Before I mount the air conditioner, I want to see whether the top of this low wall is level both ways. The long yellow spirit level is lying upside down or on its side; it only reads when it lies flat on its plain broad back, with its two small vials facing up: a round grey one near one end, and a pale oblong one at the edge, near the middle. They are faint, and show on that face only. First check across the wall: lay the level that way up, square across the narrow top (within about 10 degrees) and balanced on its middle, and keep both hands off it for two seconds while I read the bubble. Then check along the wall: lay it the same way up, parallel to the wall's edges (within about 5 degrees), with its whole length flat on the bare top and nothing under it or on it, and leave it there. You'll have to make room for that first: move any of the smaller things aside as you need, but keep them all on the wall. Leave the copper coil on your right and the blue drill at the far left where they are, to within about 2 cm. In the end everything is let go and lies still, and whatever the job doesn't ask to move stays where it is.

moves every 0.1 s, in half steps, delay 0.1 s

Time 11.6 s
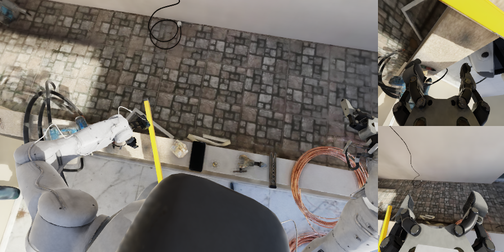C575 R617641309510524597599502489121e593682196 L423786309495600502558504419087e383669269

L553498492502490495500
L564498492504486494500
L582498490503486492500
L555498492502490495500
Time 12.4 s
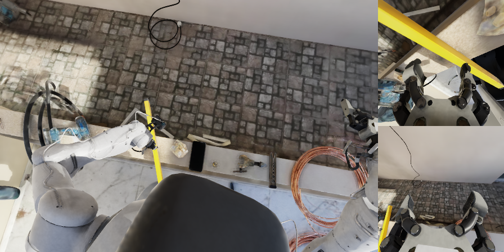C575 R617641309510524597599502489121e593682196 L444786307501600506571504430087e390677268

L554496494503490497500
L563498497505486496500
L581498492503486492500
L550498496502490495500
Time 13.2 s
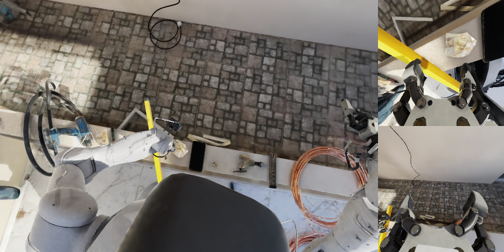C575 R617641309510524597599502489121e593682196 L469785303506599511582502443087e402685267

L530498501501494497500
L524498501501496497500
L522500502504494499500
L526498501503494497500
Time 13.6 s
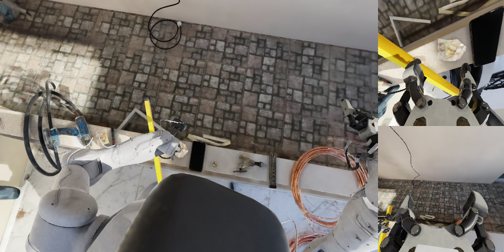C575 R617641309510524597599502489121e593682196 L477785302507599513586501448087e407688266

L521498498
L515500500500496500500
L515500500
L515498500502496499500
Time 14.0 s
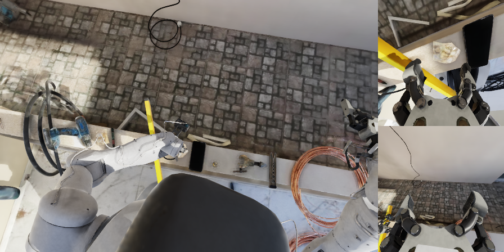C575 R617641309510524597599502489121e593682196 L481785301508599514587500451087e410689266

L515500500
L513500499
L506500500
hold
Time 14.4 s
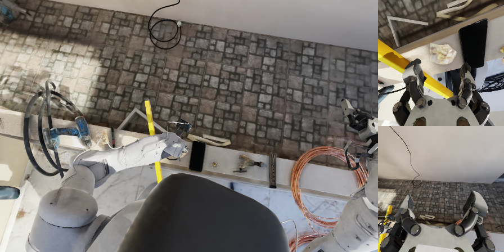C575 R617641309510524597599502489121e593682196 L483785301508599515588500452087e412690265

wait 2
L499514503
L499528503
L498534501499502498500
L497536499
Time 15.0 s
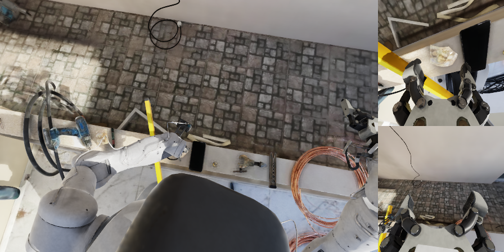C575 R617641309510524597599502489121e593682196 L484788302508598515588500452087e414690265

L496542500
L499548498
L499548498
L499542498
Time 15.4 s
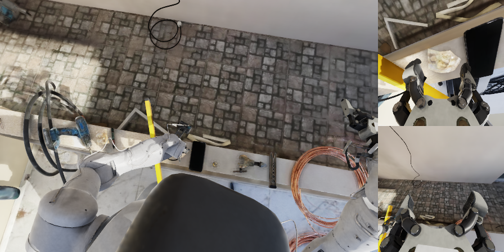C575 R617641309510524597599502489121e593682196 L483797302509598515587500451087e418692263

L497524499
L500506500500500500460
L501500502500500500460
L503500501500500500460
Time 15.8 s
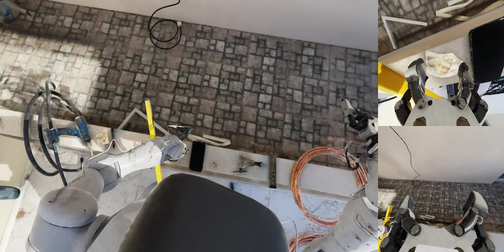C575 R617641309510524597599502489121e593682196 L483801301508599515587500452078e421693262

L503500501500500500460
L503498501500500500460
L501498502499500498460
L501498502501500497460
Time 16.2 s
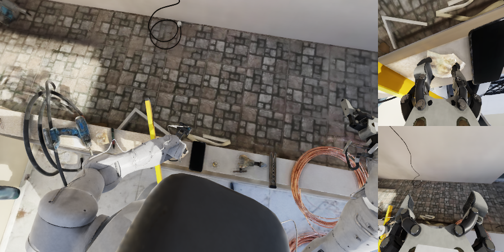C575 R617641309510524597599502489121e593682196 L483801302508599515588500452043e421693262

L502500499502500499460
L502486499
L502472499
L502464499
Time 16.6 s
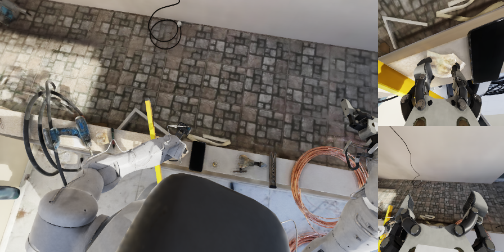C575 R617641309510524597599502489121e593682196 L483800302508598515588500452043e420693262

L502464499
L502478499
L502492499
hold
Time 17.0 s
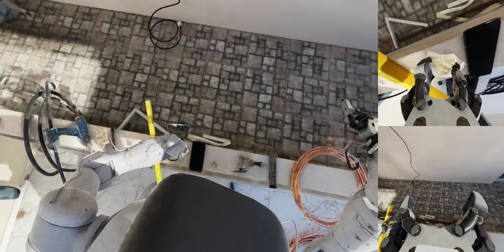C575 R617641309510524597599502489121e593682196 L483794302508598516588500452043e416692263

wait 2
L491500478498490501490
L483498455498480501490
L477500436499474498490
L476500432499470498490
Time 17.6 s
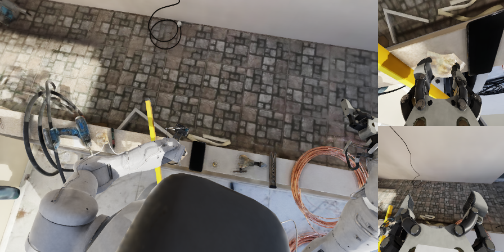C575 R617641309510524597599502489121e593682196 L481794296506598516592501460043e414693260

L481500445497478499490
L490514463499484498490
L490530474501484497490e508516450
L491536478497490499490e517516457
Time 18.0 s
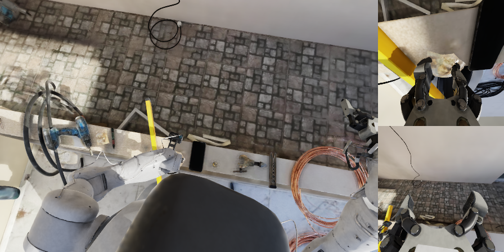C575 R617641309510524597599502489121e593682196 L477796287505598518597500474043e410695252

L495534487
L498518501500498500514
L500506500500500500514
L501502502500500500512
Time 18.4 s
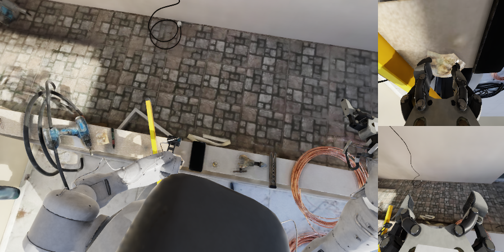C575 R617641309510524597599502489121e593682196 L476801285504598517597500477047e413696247

L501502502500500500505
hold
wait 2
L501484502
L501468502
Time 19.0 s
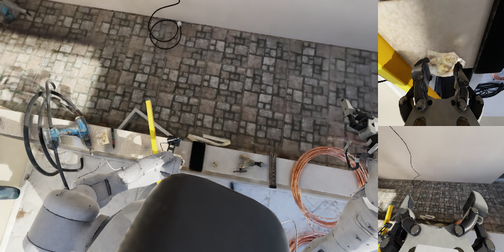C575 R617641309510524597599502489121e593682196 L476801285504599517597500477054e413697247

L501462502
L501462497
L510454498500500500540e488498492
L520444501500498500540e497500493
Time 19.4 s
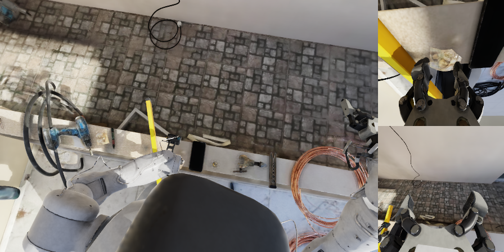C575 R617641309510524597599502489121e593682196 L476794285504598517597500478054e409695248

L548460507499494498540
L568478514501494497524
L572488515499496498512
L567494512500496500505e570512492
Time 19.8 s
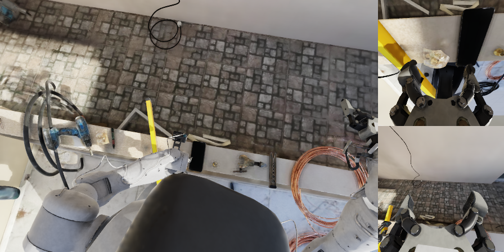C575 R617641309510524597599502489121e593682196 L486786287504598517598500480104e415697248

L562498515501496502500e571512485
L555502504497494499500
L542502507
L523500508
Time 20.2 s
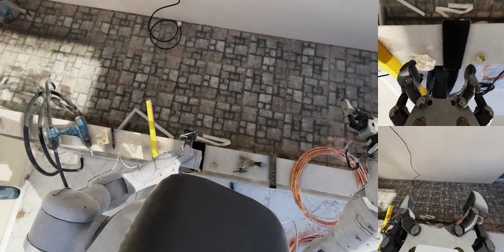C575 R617641309510524597599502489121e593682196 L498786289503599517598500483105e428698247

L518498508500496500500e531502481
L517500506e535504474
L524502495
L516504498
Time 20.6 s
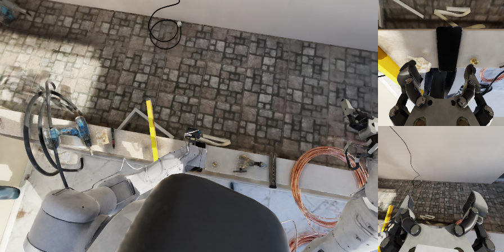C575 R617641309510524597599502489121e593682196 L503785291503598518599500484105e434698245

L514502503
L515500505500498500500e527500481
L514500503e529500476
L515502494
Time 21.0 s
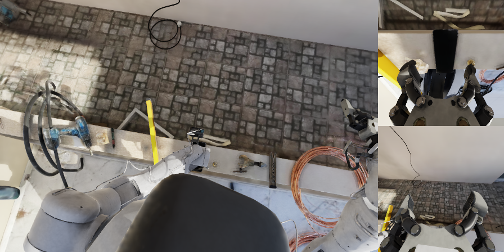C575 R617641309510524597599502489121e593682196 L505785292502598519599501484105e438698244

L505504496
hold
hold
hold
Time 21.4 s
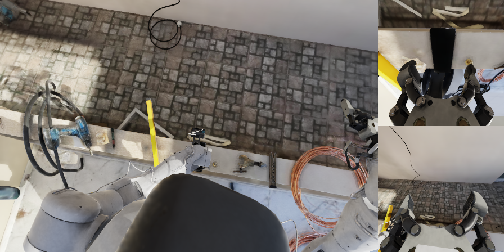C575 R617641309510524597599502489121e593682196 L507786291503599517599500485105e441698242

L501520502500498500494
L502542499500498500494
L500554496498500501495
L499556496
L497546499
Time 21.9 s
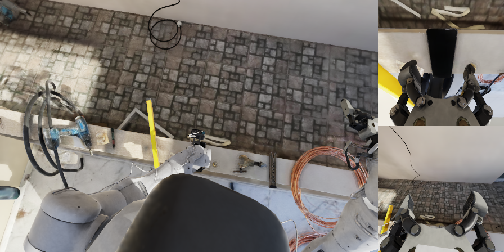C575 R617641309510524597599502489121e593682196 L508794291503598518599500485102e445697242

L497536497
L499528498
L499526498
L500514500500500500460
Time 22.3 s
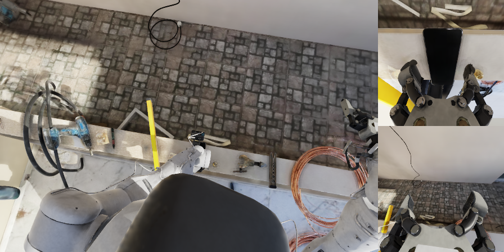C575 R617641309510524597599502489121e593682196 L507800291503598517599500485102e450696244

L499504498500500500460
L500500500500500500460
L500500500500500500460
L498500501500498500460
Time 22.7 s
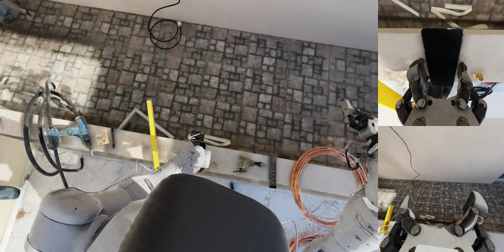C575 R617641309510524597599502489121e593682196 L507802291503598517599500485072e451695244

L498500501500498500460
L498500501500500500460
L500480500
L499460498
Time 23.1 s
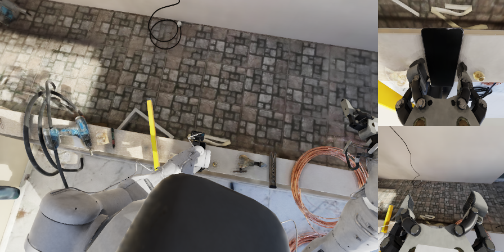C575 R617641309510524597599502489121e593682196 L507802291503599517599500486072e450696244

L503444503
L503440503
L503442503
L503446501
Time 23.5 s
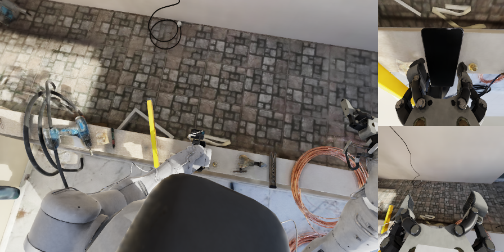C575 R617641309510524597599502489121e593682196 L507791291502599516599500486072e444697242

L503468501
L504488500e501502491
Le505500490
L502498495
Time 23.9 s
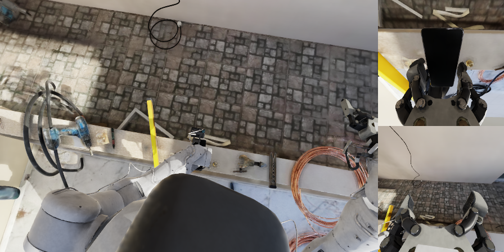C575 R617641309510524597599502489121e593682196 L507786291502598518599500485072e442698242

hold
hold
hold
hold
hold
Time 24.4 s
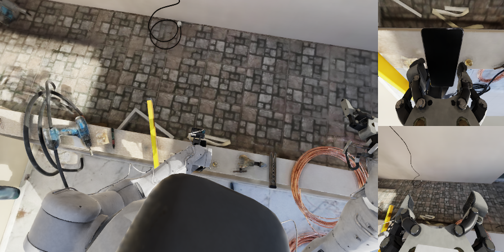C575 R617641309510524597599502489121e593682196 L507786291503598517599500485072e441698241

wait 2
L477500502500512500490
L454500503500524500490
L433502505501532502490
L430500502500536500490
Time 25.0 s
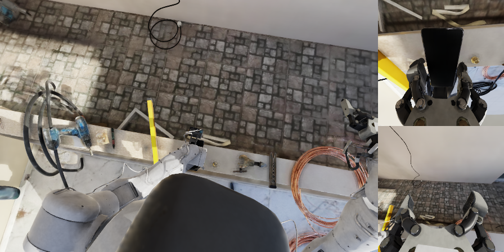C575 R617641309510524597599502489121e593682196 L503786291504599517597500477072e436699242

L455500500500524500490
L453500501500524500490
L444498500500534500490
L448502503501522502490
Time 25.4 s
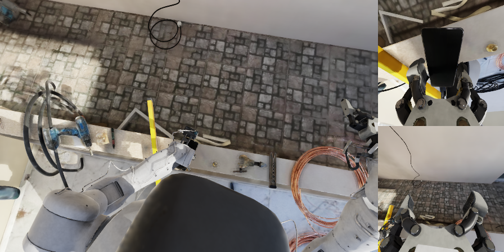C575 R617641309510524597599502489121e593682196 L490786292509598515589499454072e422699243

L452502499500522500490
L444498498499532498490
L448502503501524502490
L451500502501524502490
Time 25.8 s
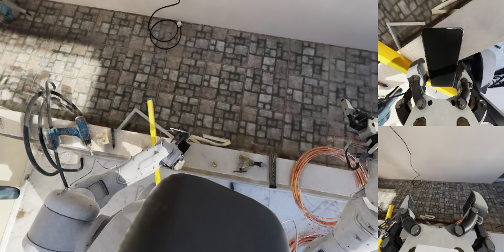C575 R617641309510524597599502489121e593682196 L479786293510599513579500438072e410696244

L445498502501532497490
L449502503500522500490
L447502501501524502490
L442498501500534500490
